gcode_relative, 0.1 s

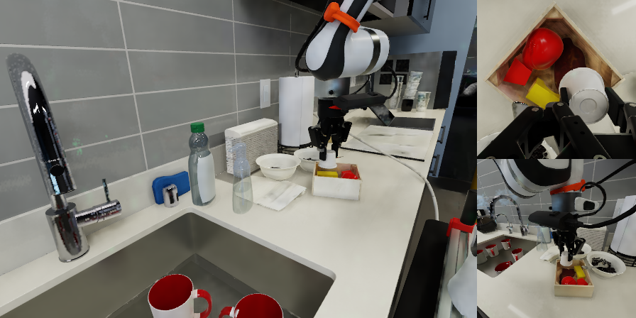R 377 -212 114, -1 -1 -100, 38 92 -1, 42. Camera 101 463 352, 65 -69 -33, -74 -67 -4

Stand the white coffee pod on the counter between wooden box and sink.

G91 G1 X0.0 Y0.0 Z0.0 A0.0 B0.0 C0.0 S24.7
